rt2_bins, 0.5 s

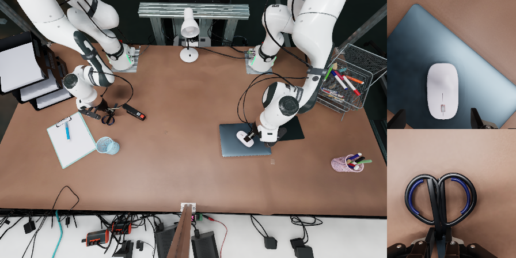R 419 -528 13, 1 0 -100, -35 -94 0, 18. L 585 350 126, 0 0 -100, 68 -73 0, 81. Camera 832 30 931, -32 0 -95, -1 100 0

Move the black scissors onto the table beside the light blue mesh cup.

0 131 124 194 128 130 128 254 128 128 128 128 128 128 21
